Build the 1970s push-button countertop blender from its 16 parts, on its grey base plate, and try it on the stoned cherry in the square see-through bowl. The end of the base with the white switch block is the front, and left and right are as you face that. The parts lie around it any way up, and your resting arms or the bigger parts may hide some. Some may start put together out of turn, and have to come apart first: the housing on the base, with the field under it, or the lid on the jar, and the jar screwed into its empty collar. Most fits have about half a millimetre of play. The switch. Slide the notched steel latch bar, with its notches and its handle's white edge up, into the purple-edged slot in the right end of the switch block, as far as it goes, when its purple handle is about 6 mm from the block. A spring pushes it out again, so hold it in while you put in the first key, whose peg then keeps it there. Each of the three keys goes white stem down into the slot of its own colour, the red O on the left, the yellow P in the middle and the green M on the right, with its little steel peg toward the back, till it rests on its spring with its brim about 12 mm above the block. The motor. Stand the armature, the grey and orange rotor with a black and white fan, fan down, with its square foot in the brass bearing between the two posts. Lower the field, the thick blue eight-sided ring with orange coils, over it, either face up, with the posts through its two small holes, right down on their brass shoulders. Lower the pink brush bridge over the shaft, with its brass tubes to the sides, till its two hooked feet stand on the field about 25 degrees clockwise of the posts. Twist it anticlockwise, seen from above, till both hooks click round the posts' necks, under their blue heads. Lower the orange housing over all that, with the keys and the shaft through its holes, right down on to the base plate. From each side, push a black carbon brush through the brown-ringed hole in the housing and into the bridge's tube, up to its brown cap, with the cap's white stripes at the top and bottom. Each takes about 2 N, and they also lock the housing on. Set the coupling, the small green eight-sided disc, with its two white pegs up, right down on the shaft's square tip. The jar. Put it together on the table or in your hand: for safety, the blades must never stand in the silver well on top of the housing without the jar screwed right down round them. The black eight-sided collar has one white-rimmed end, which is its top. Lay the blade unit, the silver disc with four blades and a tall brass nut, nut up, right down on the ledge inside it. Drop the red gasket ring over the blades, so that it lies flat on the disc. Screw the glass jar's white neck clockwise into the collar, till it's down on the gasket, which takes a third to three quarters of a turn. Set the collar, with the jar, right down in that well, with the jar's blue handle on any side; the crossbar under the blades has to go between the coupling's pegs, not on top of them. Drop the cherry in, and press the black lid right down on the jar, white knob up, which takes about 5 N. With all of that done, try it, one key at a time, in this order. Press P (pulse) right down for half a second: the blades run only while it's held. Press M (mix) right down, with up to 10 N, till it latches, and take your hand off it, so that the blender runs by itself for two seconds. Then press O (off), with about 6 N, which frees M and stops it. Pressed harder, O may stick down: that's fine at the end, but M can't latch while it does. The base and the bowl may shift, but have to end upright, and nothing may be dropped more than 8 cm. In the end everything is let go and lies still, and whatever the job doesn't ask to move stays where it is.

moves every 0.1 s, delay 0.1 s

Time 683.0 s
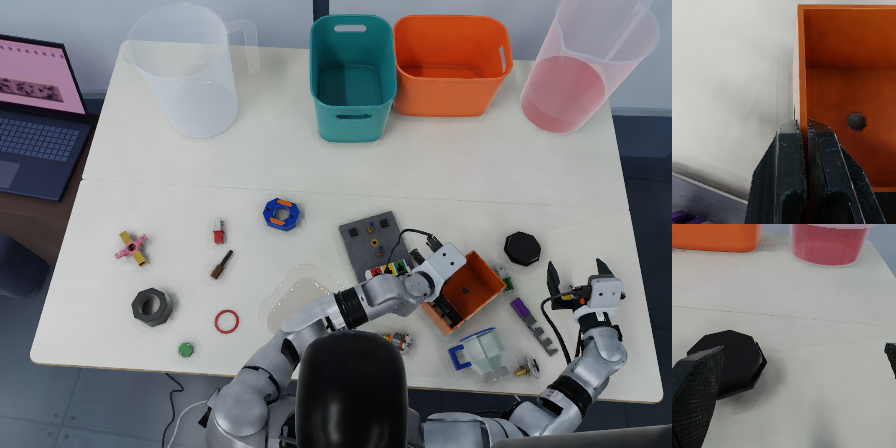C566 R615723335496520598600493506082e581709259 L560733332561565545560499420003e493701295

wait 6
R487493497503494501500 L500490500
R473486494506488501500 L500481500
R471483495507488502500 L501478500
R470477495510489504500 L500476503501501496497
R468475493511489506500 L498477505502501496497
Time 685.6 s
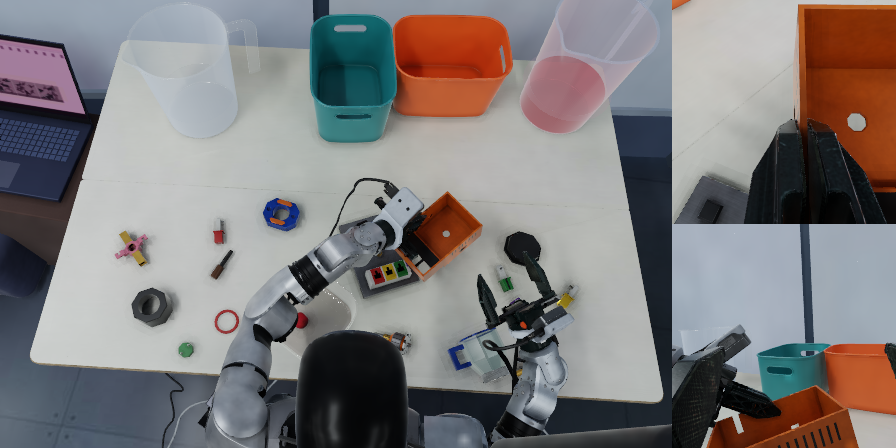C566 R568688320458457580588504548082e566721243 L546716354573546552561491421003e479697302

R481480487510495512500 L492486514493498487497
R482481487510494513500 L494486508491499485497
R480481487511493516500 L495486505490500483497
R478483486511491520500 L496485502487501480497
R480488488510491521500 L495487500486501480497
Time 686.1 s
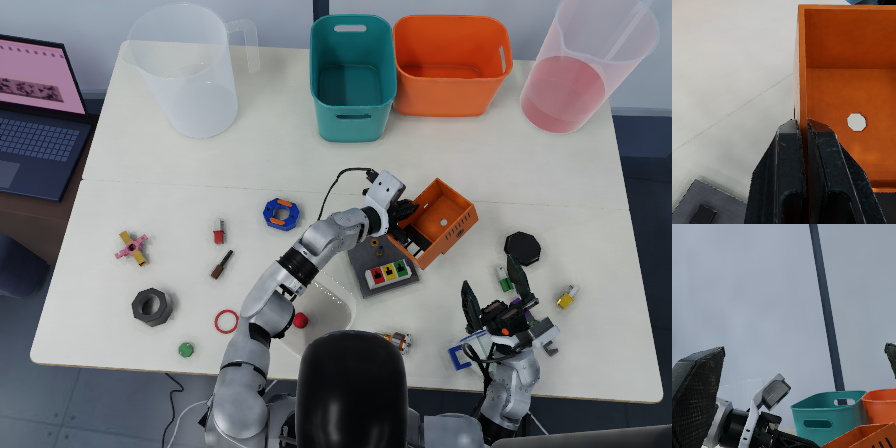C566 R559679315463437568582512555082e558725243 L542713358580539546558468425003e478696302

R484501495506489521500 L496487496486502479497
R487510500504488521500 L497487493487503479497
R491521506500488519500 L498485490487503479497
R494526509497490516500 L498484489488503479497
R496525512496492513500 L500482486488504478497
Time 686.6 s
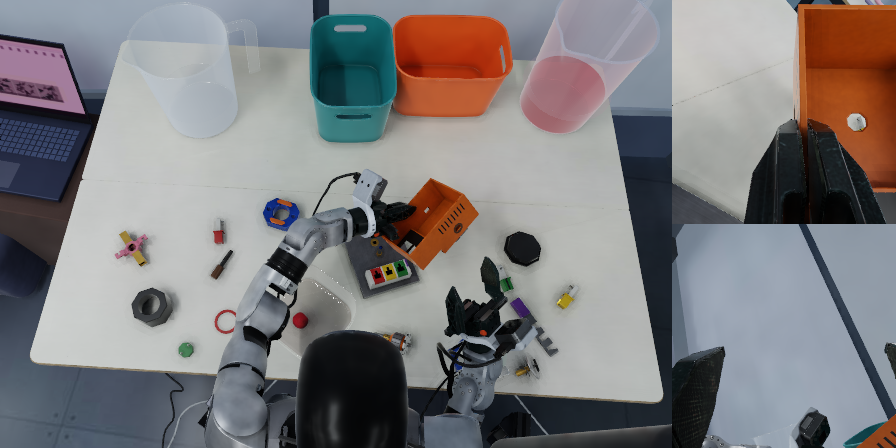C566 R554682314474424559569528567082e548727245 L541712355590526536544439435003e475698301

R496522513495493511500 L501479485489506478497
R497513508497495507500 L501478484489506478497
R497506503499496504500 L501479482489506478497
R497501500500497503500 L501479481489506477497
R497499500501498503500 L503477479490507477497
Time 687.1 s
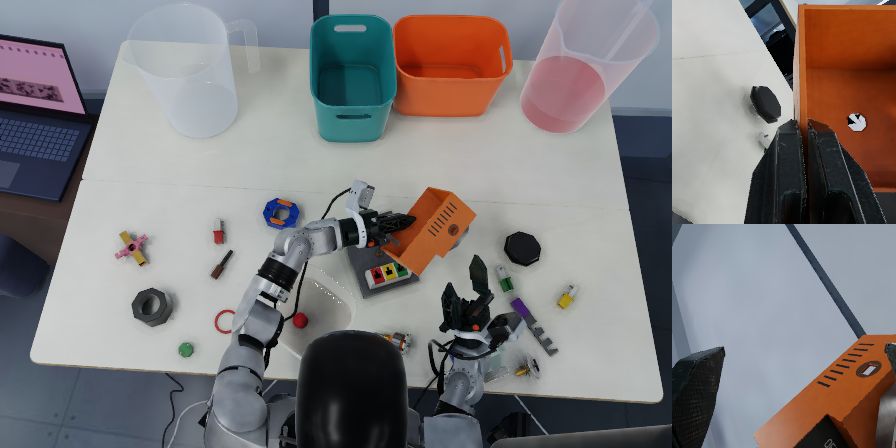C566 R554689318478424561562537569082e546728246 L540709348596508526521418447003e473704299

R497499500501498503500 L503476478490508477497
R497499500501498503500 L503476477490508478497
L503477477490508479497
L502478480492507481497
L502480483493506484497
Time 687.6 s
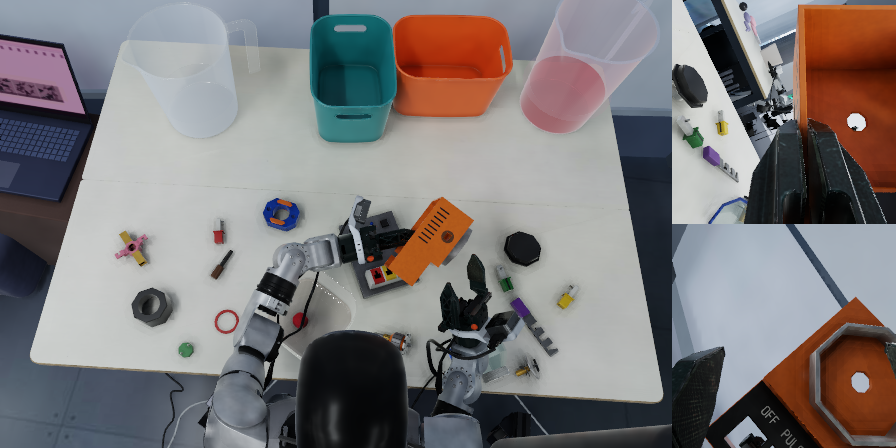C566 R553689318478423560560538570082e545728247 L541704338597485517493408463003e473709295

L500484490496504489497
L501486492497504491497
L503488493498503492497
L503488493497503492497
L503488493496503492497
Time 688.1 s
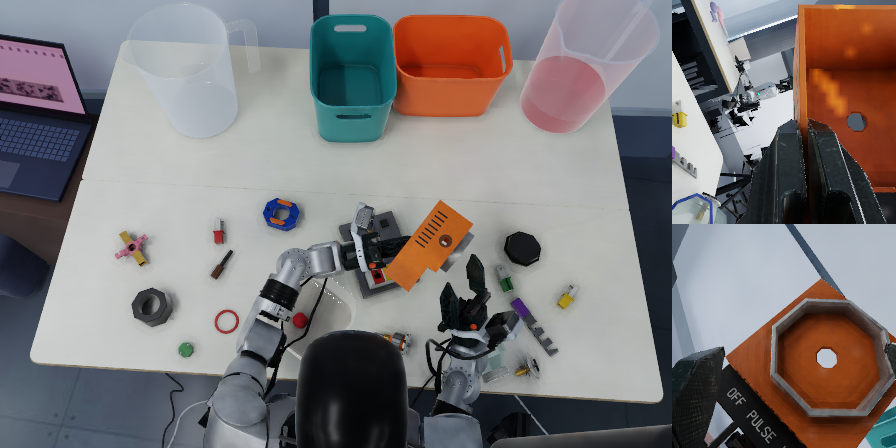C566 R553689318478423560560538570082e545728247 L543701333596475513480407470003e474711293

L502487493497503492497
L503488493497503491497
L502490495498502493497e508504496
L500491497498501494497
L499494499499500497497
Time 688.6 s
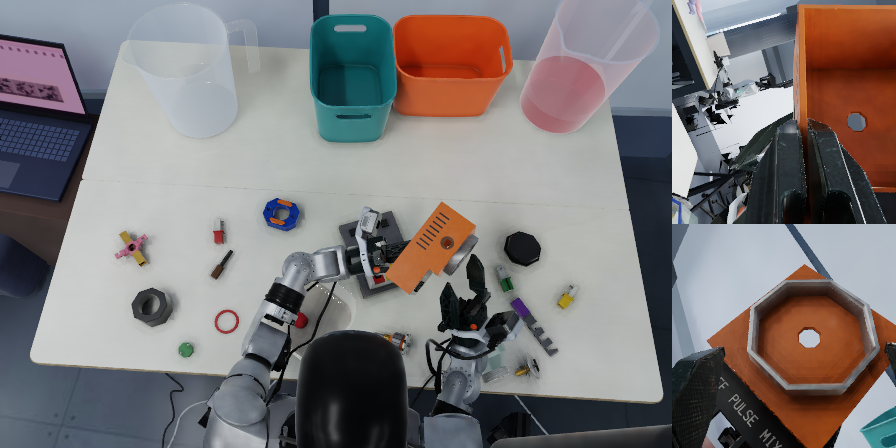C566 R553689318478423560560538570082e545728247 L544698331594469511473407475003e476712292

L498495500
L499495499
L500495499
L500495499
L499496499
L499496499
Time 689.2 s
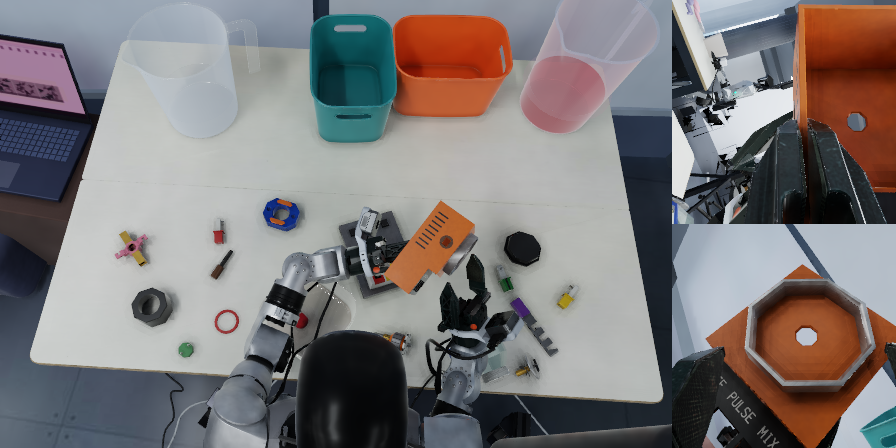C566 R553689318478423560560538570082e545728247 L544698331594468511472407475003e477713291

L500499500
hold
hold
hold
hold
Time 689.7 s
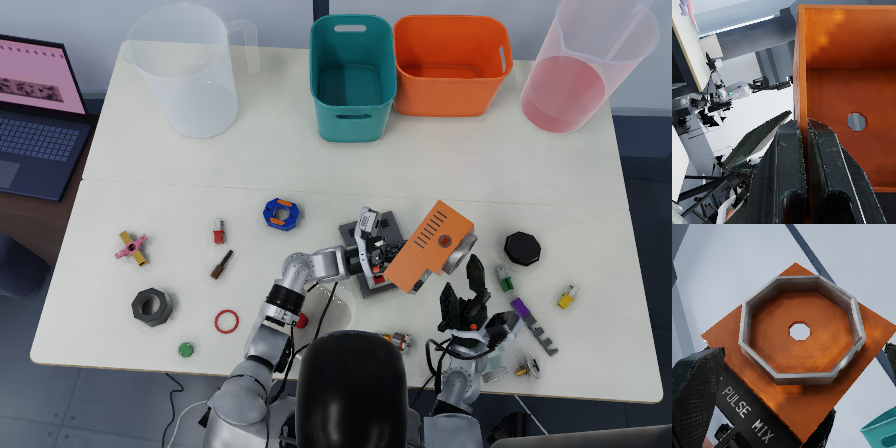C566 R553689318478423560560538570082e545728247 L544697331594467511470408475003e477713291

hold
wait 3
R498493505
R496486510500501500500
R495484511
R494487509
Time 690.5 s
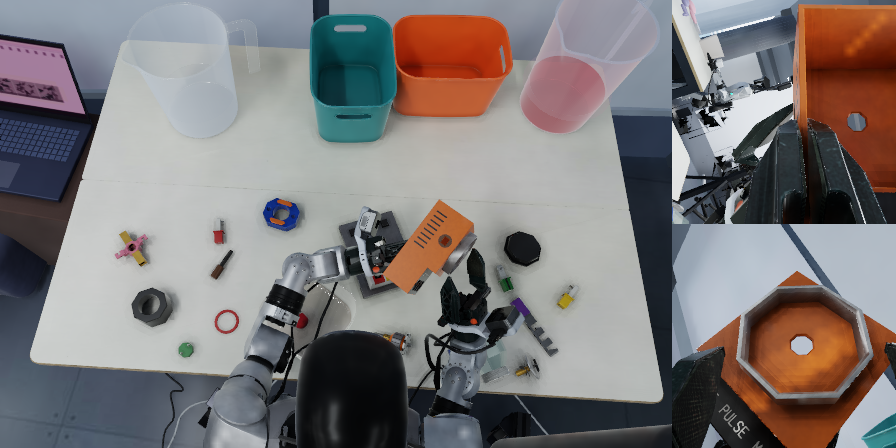C566 R553686320480422560560539570082e545728249 L544697331594467511471408475003e477713291

R494492508499500497500
R494493507499500497500
R495497504499501497500
R496499502499501497500
R497500501499500497473
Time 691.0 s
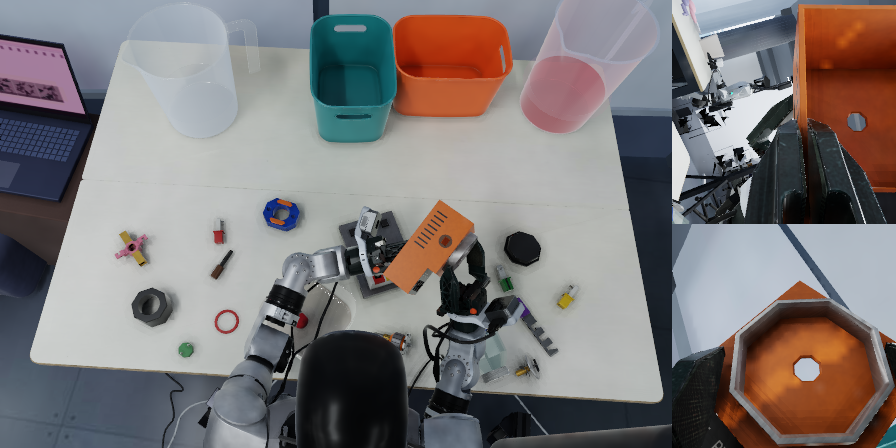C566 R552682323481422560559539570082e546728251 L544697331594467511471408475003e477713291

R497501501499500497473
R497500501500500497485
R497500501500500497485
R497501501500500497485
R497501501
R497501500
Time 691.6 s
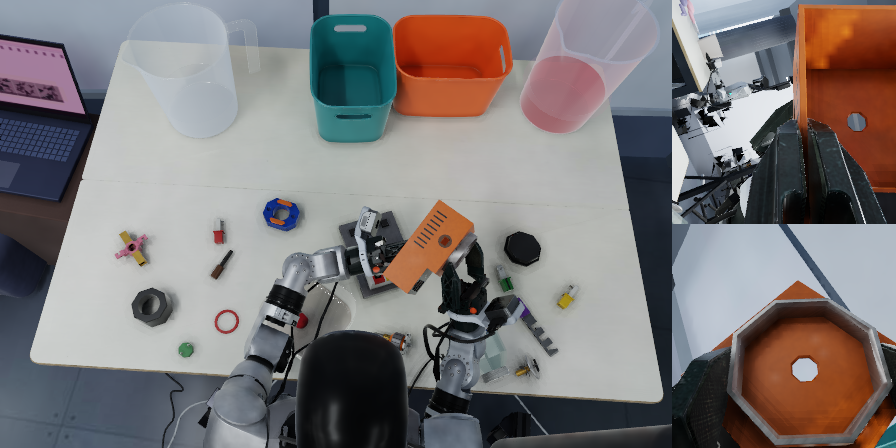C566 R552682323481422560560539570072e546728252 L544697331594467511470408475003e477713291

R498501500
R498501500
hold
L500500500500500500519
L500500500500500500519
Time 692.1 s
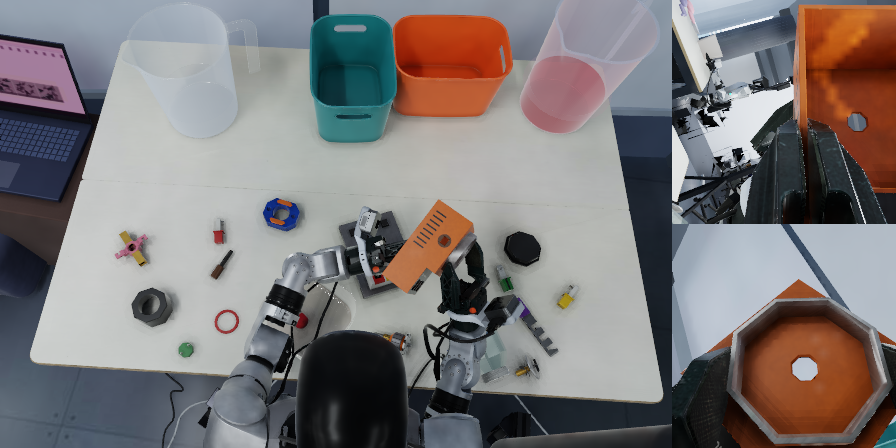C566 R551682323479423560561538570072e546728252 L544697331594467511471408475005e477713291

R502499500 L500499499500500499513
R505498499500501503490
R505498499
R504498499
R502497498
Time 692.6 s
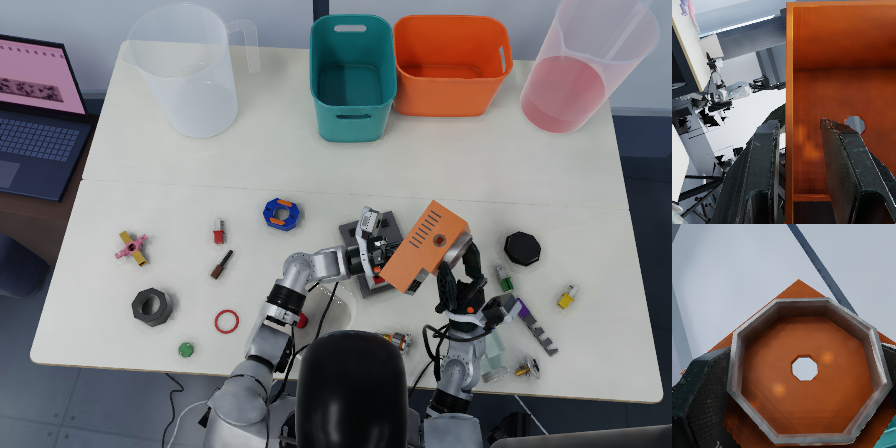C566 R551683323478424561561538569072e546728251 L544697331594467511471408475020e477713291

R501498499
hold
L491503499
L482506498
L471509495
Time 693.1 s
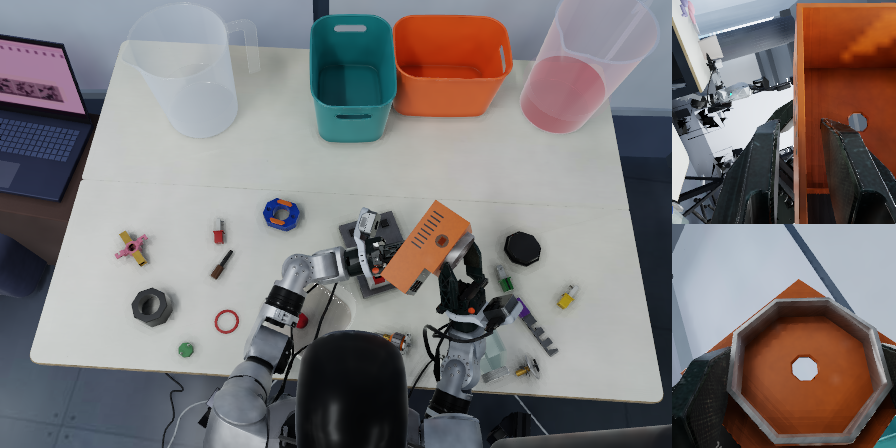C566 R551683323479424561561538570072e546728251 L542698330594467512471408475020e476714290

L465510494
L471508494
R503502509494503496490 L472504496505500504500
R506504517488506492490 L469503499508499508500
R508508525483508489490 L463503501511497512500
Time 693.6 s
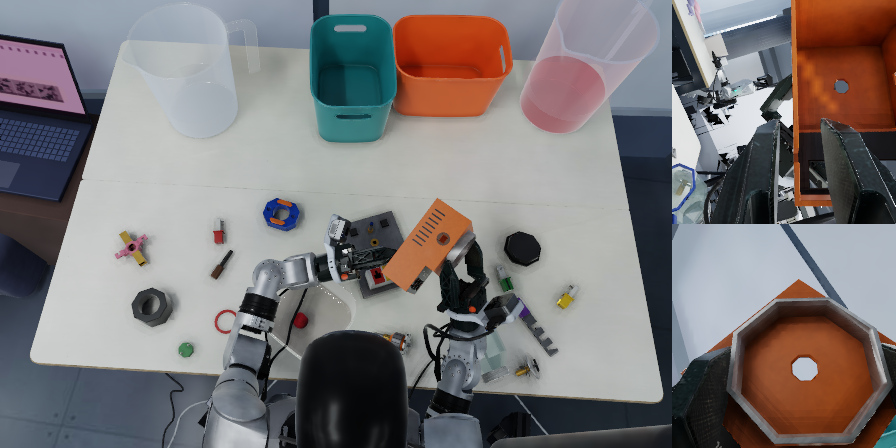C566 R552683325479426564562540567072e547728252 L529702329595469511473408472020e466715288

R510512529482510487490 L463504501512496515500
R513516532481510486490 L461503500513496516500
R516518533480510486490 L460503499513495516500
R512515523486507490490 L473502499509497510500
R514515523487507491490 L472502498508496510500
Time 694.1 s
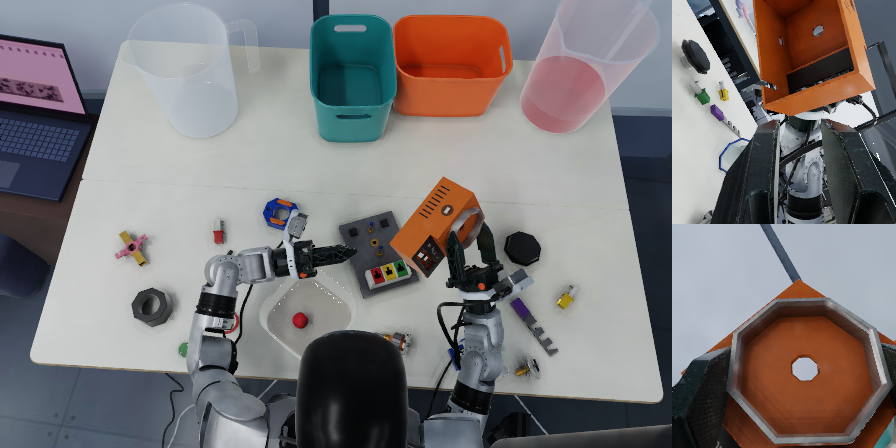C566 R557687336478449583575545548072e555726256 L513703330599488512494411454020e453711286

R516516526486508490490 L466504498508495512500
R516514524487507490490 L466504499508495511500
R517516523487507491490 L467503498508496511500
R519517525486508490490 L463504498508495512500
R519515524487508490490 L463504499507494512500
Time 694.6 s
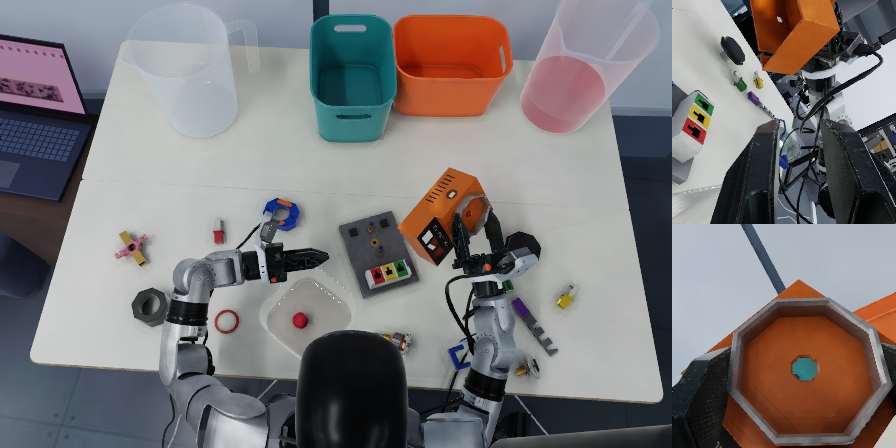C566 R561693346479467592582545535072e561724261 L500705328599501515510417444020e444708282

R519517524486508490490 L462504499508494512500
R520518525485508490490 L459504500509494513500
R519516522487508490490 L462504501508494512500
R519518521486509490490 L463505502508494513500
R519519522485509489490 L459507502509493514500
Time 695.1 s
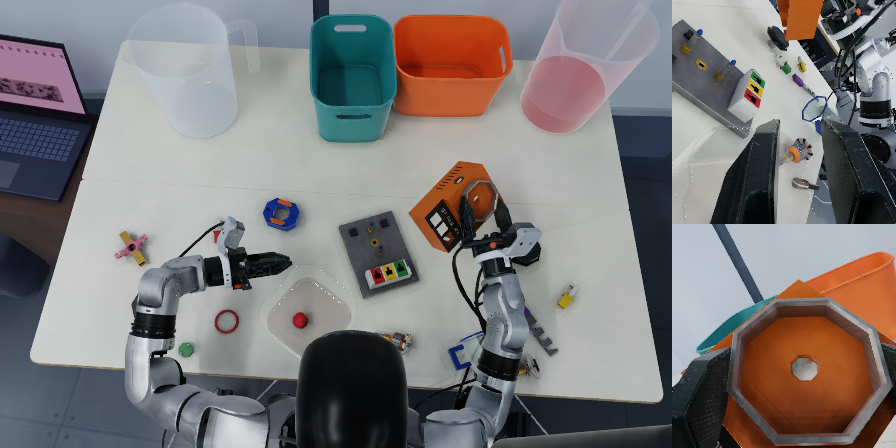C566 R567700356484489598589541519072e566719268 L484708327596517522527427437020e435702276

R518514519488508490490 L463506503508493513500
R519518519486509489490 L478501504506495507500
R520520520484510488490 L488498505503497503500
R520522521482512487490 L491498504502497502500
R519524519481513487490 L492499504501497502500
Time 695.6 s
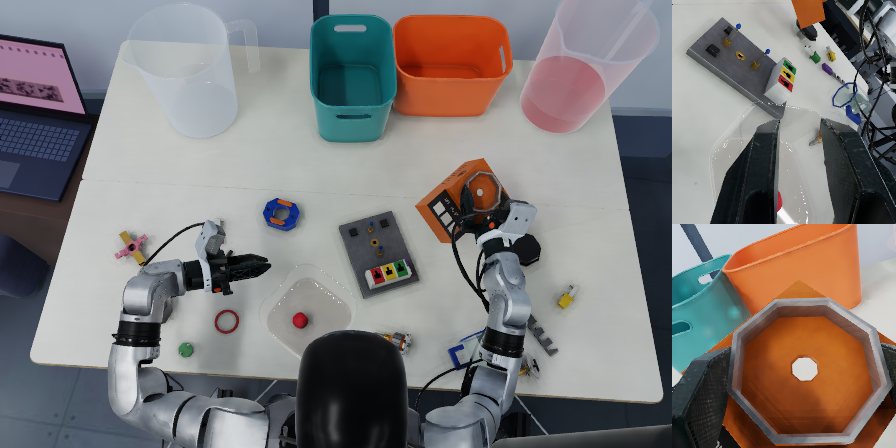C566 R572708364493513599595531502072e568714276 L476710327593524527536435433020e432698272

R518524516481513486490 L492499504501497502500
R518524514481512486490 L492499504501497502500
R517525511481513486490 L493499504501497501500
R515525509482513487490 L496499502
R512516505487509491490 L498500501
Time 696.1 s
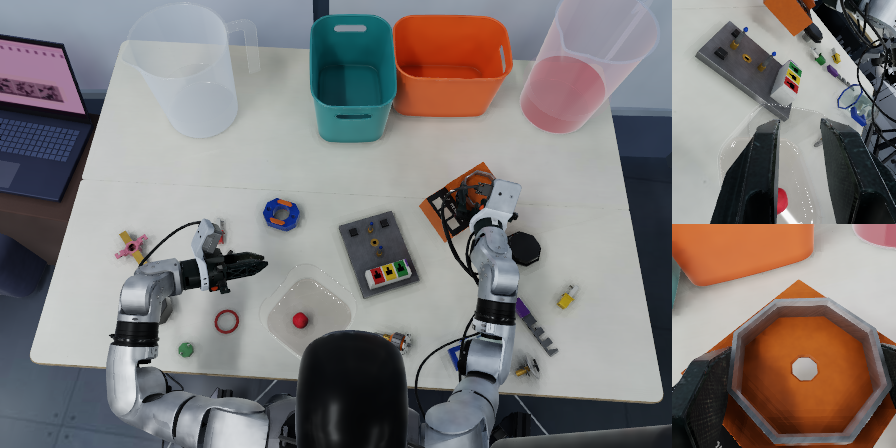C566 R575721371513543589597512480072e565708286 L474710328592525529538436433020e432698272

R512513503492507493490
R511510503495506494490
R510508504496506494490
R510502504498504495490
R509500503500503496490
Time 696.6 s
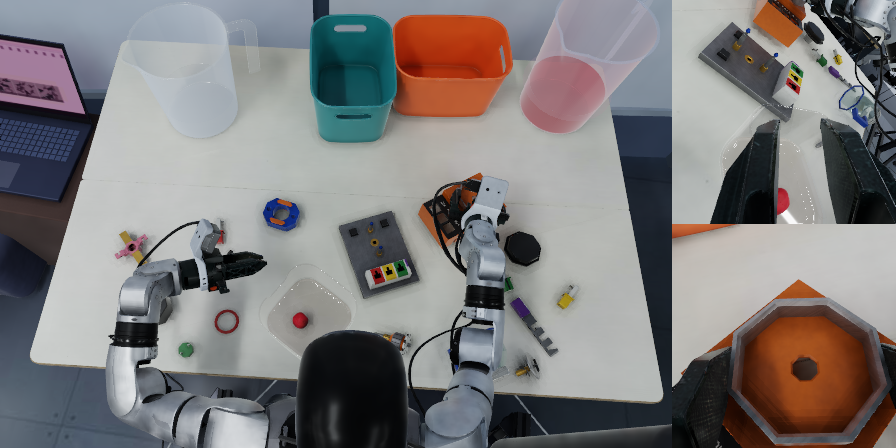C566 R575729371520553583597504474072e562706290 L474710328592525530539436433020e432698272

R509499503501502496490
R508498503502502497490
R508498502502502497490
R507500501501502497490
R507502501501502497490
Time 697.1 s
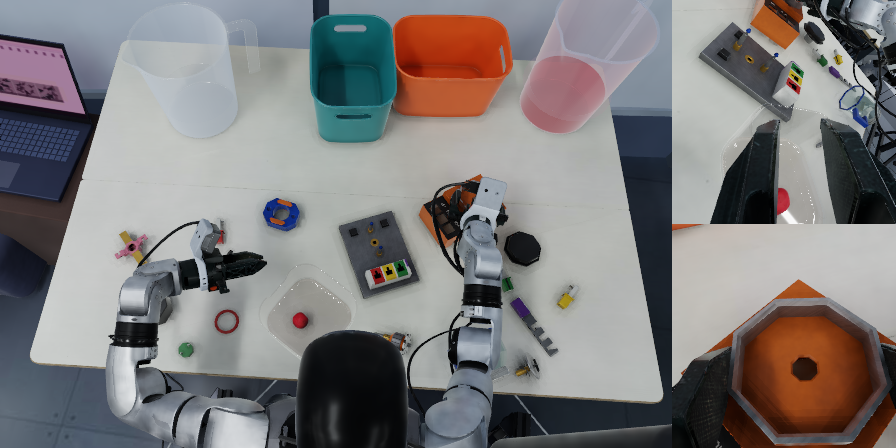C566 R576731372521552583596504474072e562706290 L474710328592525530539436433020e432698272

R507502501500502497490
R507501500
R507501499
R506501499
R506501499
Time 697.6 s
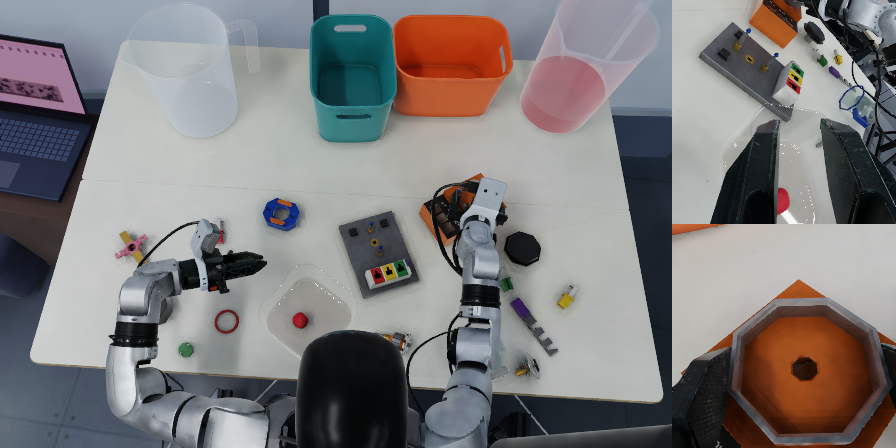C566 R576731373522550584596503473072e561706290 L474710328592525530539436433020e432698272

R507501499
R506501498
R505501498
R504500499
R503500499
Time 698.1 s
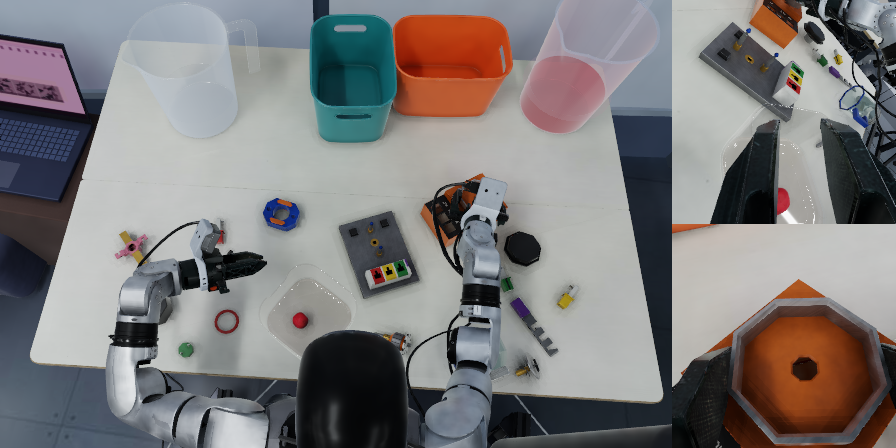C566 R577731372523551583596502473072e561706290 L474710328592526530539436433020e432698272

R502501499
R502500499
hold
hold
hold
hold
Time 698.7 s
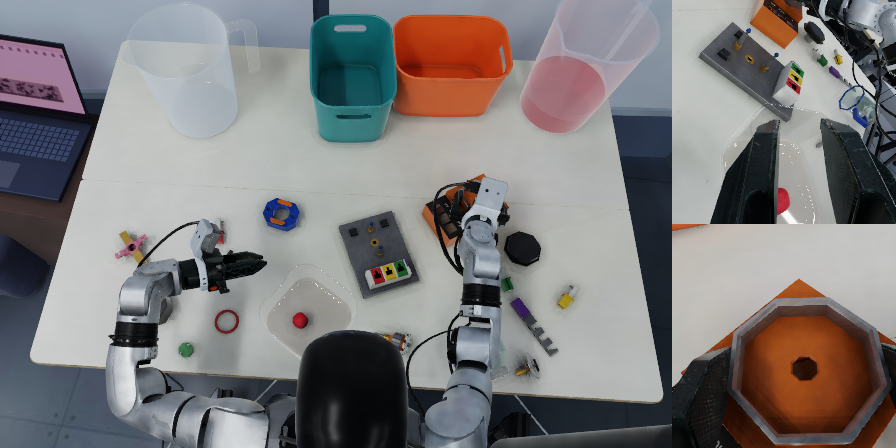C566 R577731372523551583596501472072e561706290 L474710328592526530539436433020e432698272

R500500500500500500514
R500500500501500500510
R499499501501499501507
R498497502
R498497502
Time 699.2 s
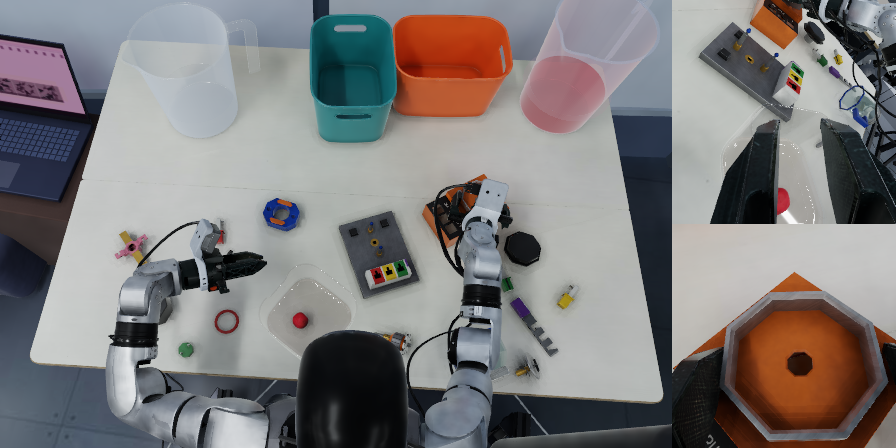C566 R578732372524552582596501472080e562706290 L474710328592526530539436433020e432698272

R498497502
R499498502
R499498502
R497488494
R495478485
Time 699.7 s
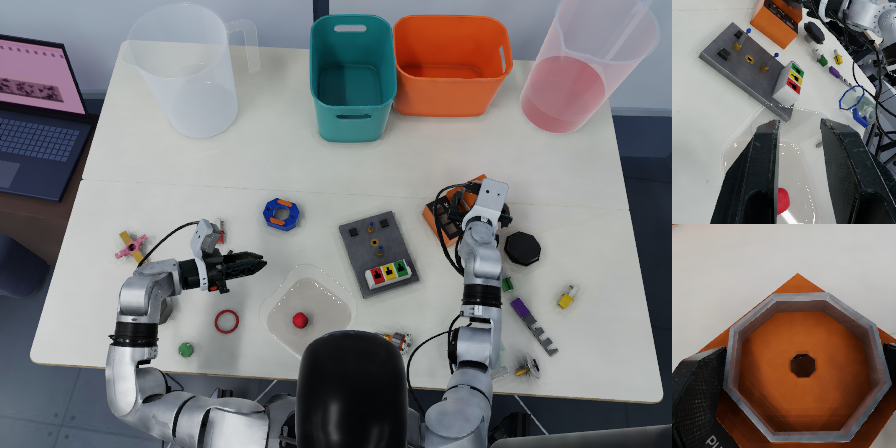C566 R578731372523552582596501472080e562706290 L474710328592526530539436433020e432698272

R491476481500495499500
R488480482498489499500
R488490486495483497500
R485498489493479496500
R484505491492477495500
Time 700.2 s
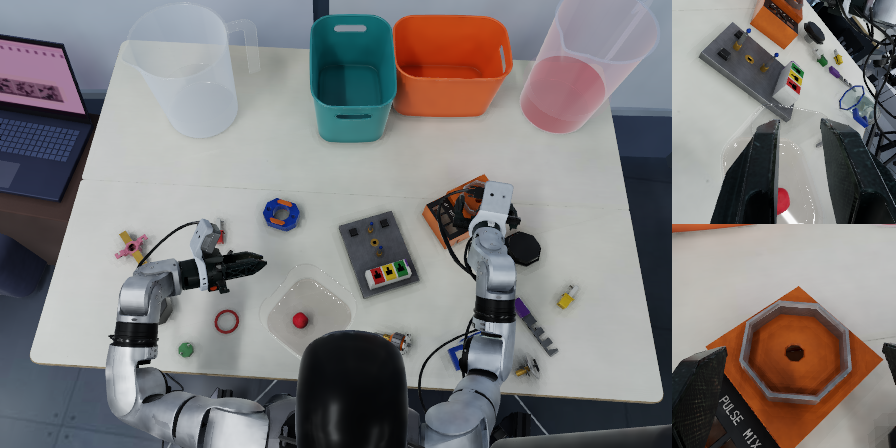C566 R576722366516552584599495484080e567707286 L474710328592526530539436433020e432698272

R483507491492476496500
R484507491492476496500
R484506492492477496500
R484505493493478495496
R489503493493479494500
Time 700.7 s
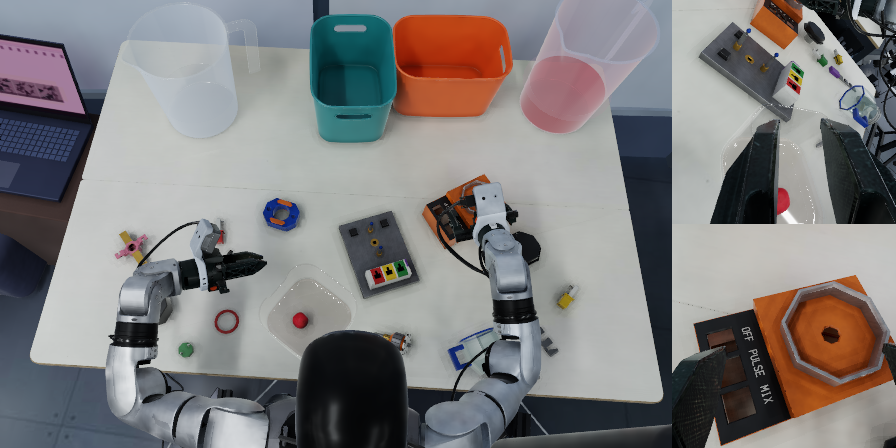C566 R570723362491561579597487521080e575700284 L474710328592526530539436433020e432698272

R490504493493479493495
R491503493493479493500
R491504492493479493495
R492503492494480493500
R491503491494480493500
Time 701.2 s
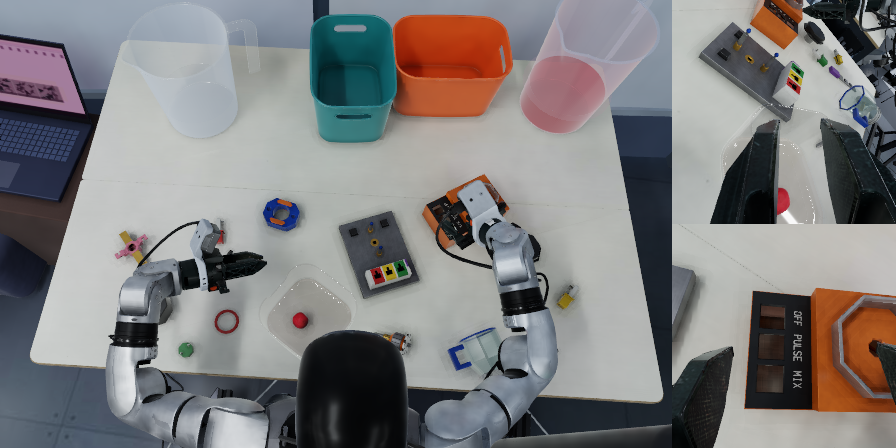C566 R563723359472570566583483554073e577693285 L474710328592526530539436433020e432698272

R490502491494480493500
R490501491493480493495
R490501491493480492495
R490501490493480492494
R487502489493480493500
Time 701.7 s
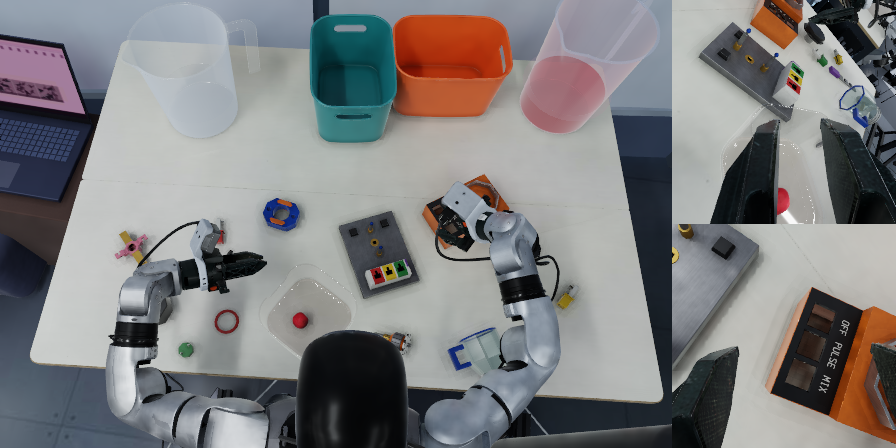C566 R557723355461579547558482579067e576688288 L474710328592526530539436433020e432698272

R485501488493480493494
R484501488493480493500
R482501486493480493494
R481502485493480493500
R479503483493480494493
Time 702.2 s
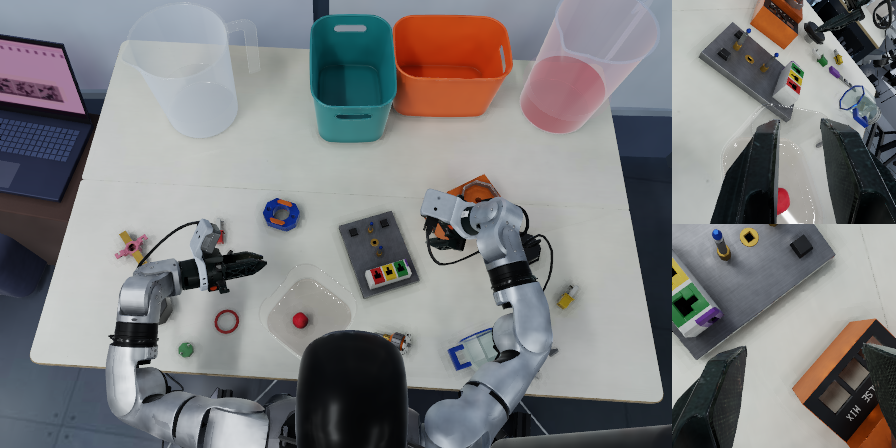C566 R548723348458588521524488596058e572685292 L474710328592526530539436433020e432698272

R478503482494479495494
R477506479494479496492
R475507478495479496495
R483504486497486498500e496495503
R487506488497488500500e497495502
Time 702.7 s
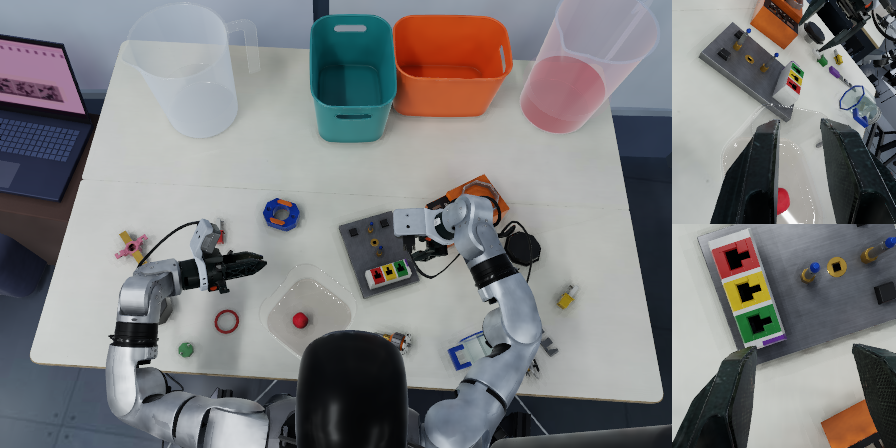C566 R538726340462593501492496600049e569685294 L474710328592526530539436433020e432698272

R486508487496489502500
R484510486496489503500
R486507489497491503500
R489507491497493504500
R490506493498495504500
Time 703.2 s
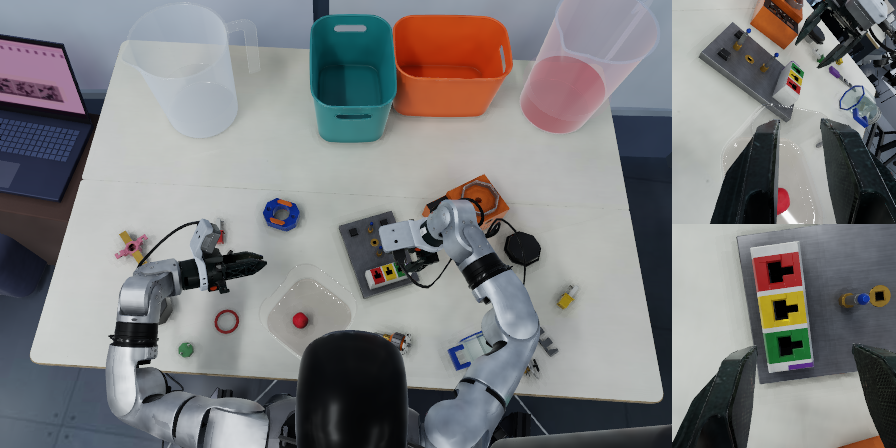C566 R535730335464593492478500598049e568685295 L474710328592526530539436433020e432698272

R491505494498496504500e499498501
R492504495498497504500e498496501
R492504496498497504500
R493504497498498504500
R494502499499498504500
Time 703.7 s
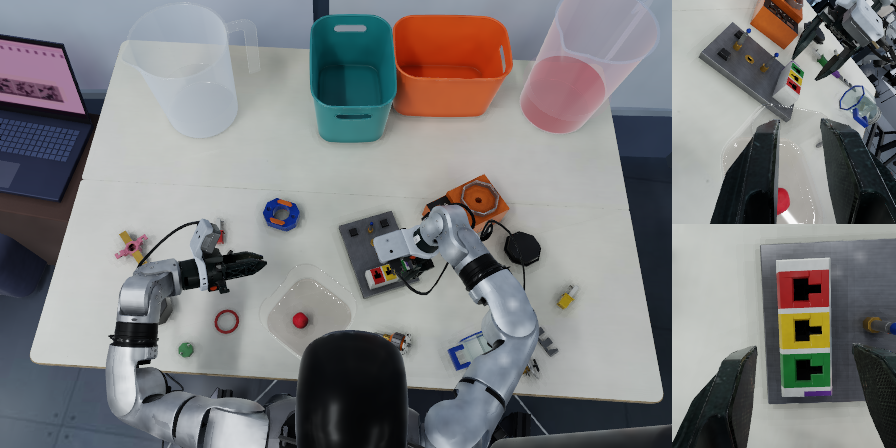C566 R533734332464592487469502595049e568685295 L474710328592526530539436433020e432698272

R494501499499499504500
R495500500499501503500
R495499501499502503500
R496498501499502503500
R496498501499502503500
R496498501499502503500
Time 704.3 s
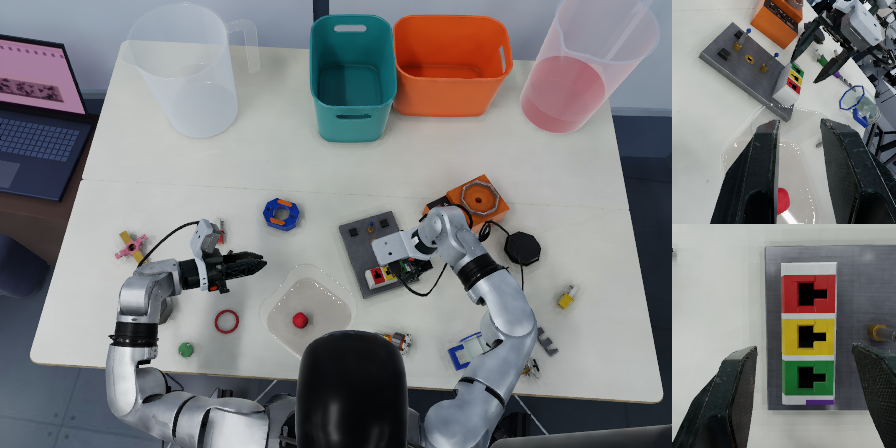C566 R532735332464592485467502594049e567685296 L474710328592526530539436433020e432698272

R496498501500502503500
R497498501
R498499501
hold
hold
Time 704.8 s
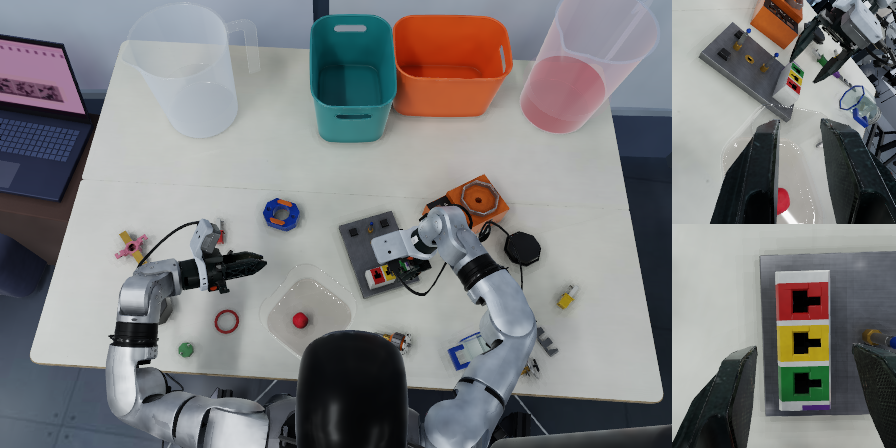C566 R531734332461591486469501595049e567686296 L474710328592526530539436433020e432698272

hold
R497506499
R495511498
R495514498499499500500
R497512499
R498510499
R500509500
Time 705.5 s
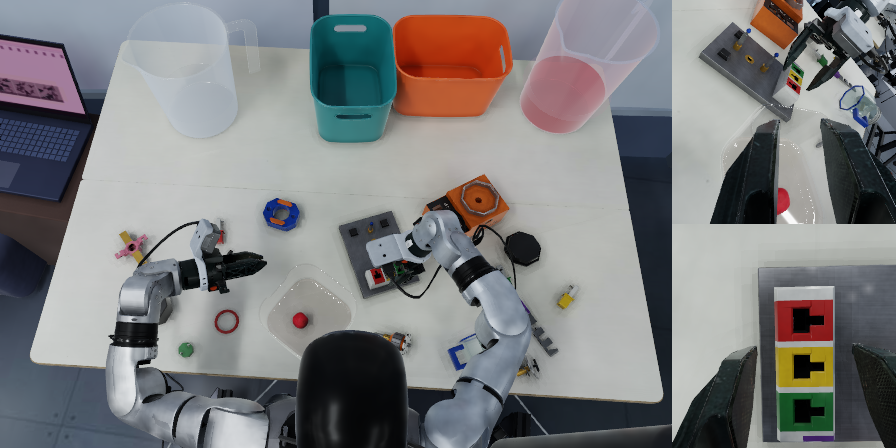C566 R528738331460590485468502595049e566688296 L474710328592526530539436433020e432698272

R499510499
R500509500
R501509500
R501509500e499498501
R501507500e499497501
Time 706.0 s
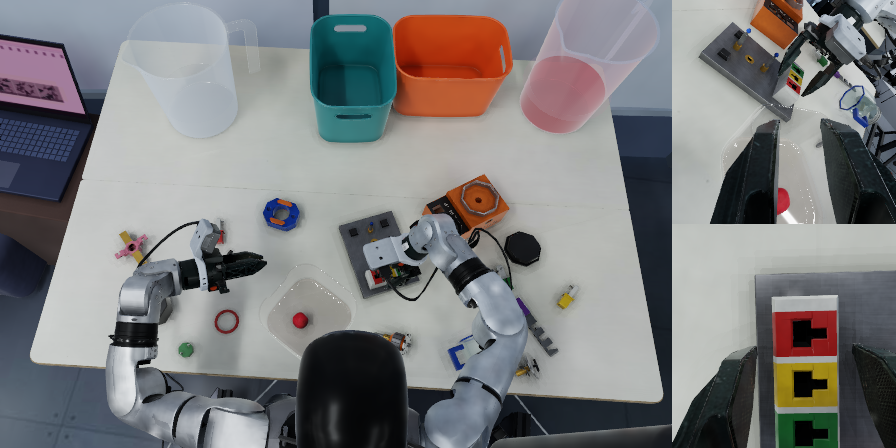C566 R527741331459590485468502595049e565689296 L474710328592526530539436433020e432698272

R501504499
R500501500500500500467
R500500501501500500467
R501499501501500500480
R501499500500500499485
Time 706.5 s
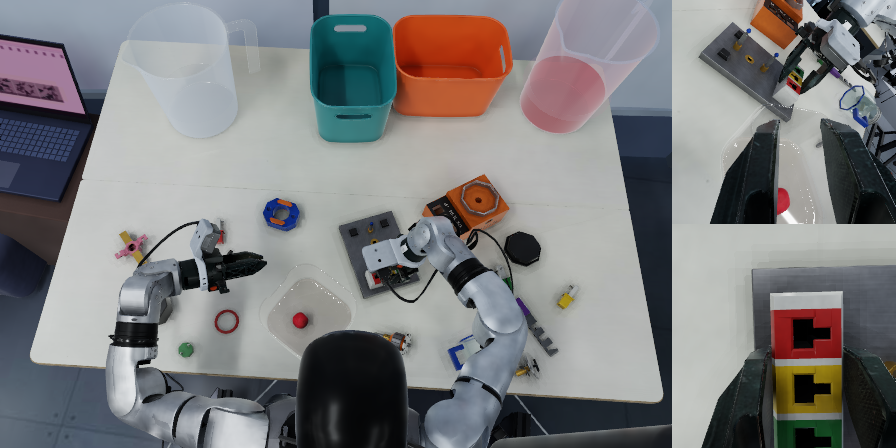C566 R527742331460591485468502595032e565688296 L474710328592526530539436433020e432698272

R501500500500500499484
R501500500500500499484
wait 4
R498500500500505500490
R494500499500510500490
R492500500500515500490
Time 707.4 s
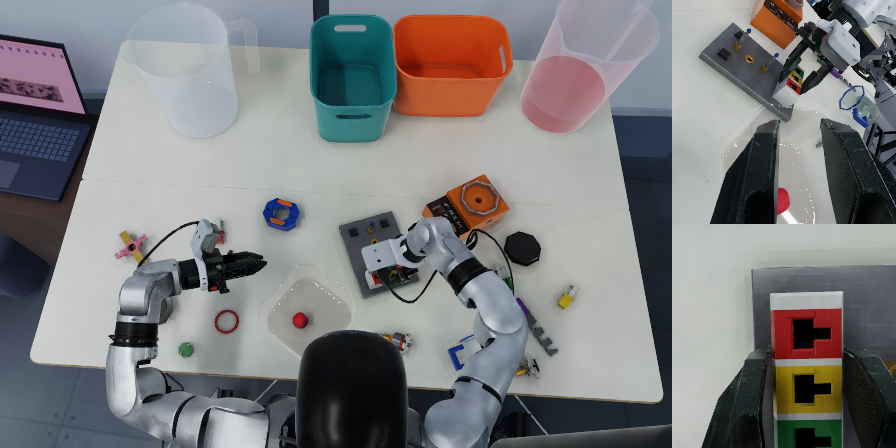C566 R527742331461591486470501595032e565688296 L474710328592526530539436433020e432698272

R490500500499517501490
R491500501499517501490
R491500502499517501490
R491500503500517501490
R491500503500518501490
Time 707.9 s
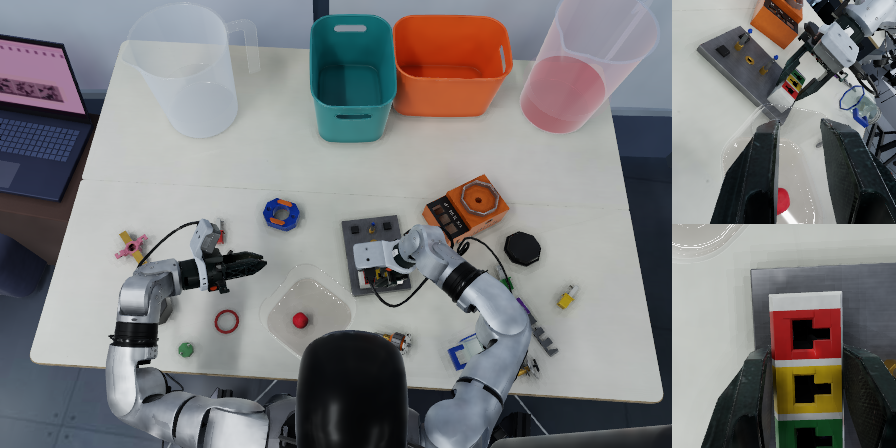C566 R523742331460591494490502599032e566688296 L474710328592526530539436433020e432698272

R491500504500518501490
R491500504500517501490
R491500505500517501490
R491500505500517501490
R492500506500517501490
